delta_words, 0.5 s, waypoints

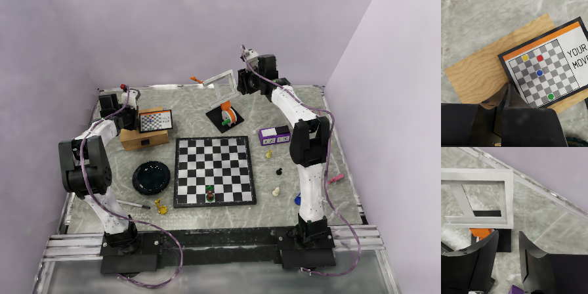R 109 771 773, -49 51 71, 83 2 56, 32. L -333 856 640, 20 64 74, 96 1 -27, 0. Camera 953, 2 86 52, 100 -2 0

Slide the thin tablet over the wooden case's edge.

R left 24 up 6 near 12 tipaway 6 ccw 8 tipright 5 open 1 L left 9 up 29 near 3 tipaway 0
